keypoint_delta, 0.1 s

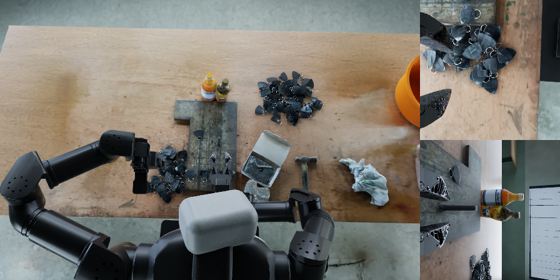R 58 1196 366, 3 23 97, 100 -1 -3, 34. L -220 1145 282, 0 100 1, -100 0 0, 60. Camera 1271, 1 94 34, 100 -1 0

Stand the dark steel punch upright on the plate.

R543459474498502499507503497 L500500500495500500504500500
